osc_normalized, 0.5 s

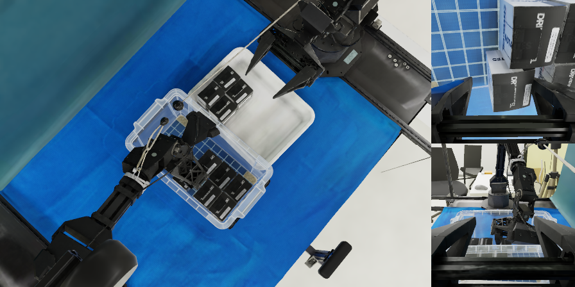R 5 -174 305, 2 100 2, 100 -2 2, 70. L 38 59 47, -21 0 -98, -98 -2 21, 70. Camera -134 134 1230, 13 -15 -98, -75 -66 0

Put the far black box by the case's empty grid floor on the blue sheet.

[0.000, 0.000, 0.000, 0.000, 0.000, 0.000, -1.00, 0.092, 0.003, -0.001, 0.000, 0.000, 0.000, -1.00]
